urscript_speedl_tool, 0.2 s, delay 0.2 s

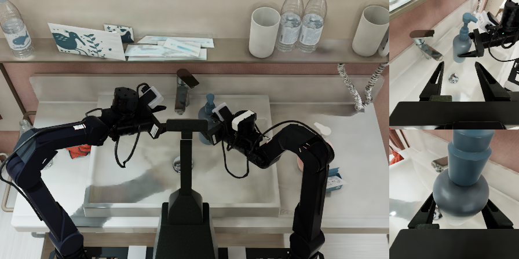R 44 1225 859, -60 32 73, 77 0 64, 72. L -74 1116 794, 72 47 51, 58 0 -81, 59. Camera 1404, 0 83 56, 100 0 0

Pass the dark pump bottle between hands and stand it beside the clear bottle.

speedl(in_tool([0.019, -0.078, 0.060, 0.24, -0.04, -0.06]), a=5) # right
rq_move(176) # right
speedl(in_tool([0.008, 0.001, 0.146, -0.01, -0.03, 0.00]), a=5) # left
rq_move(107) # left
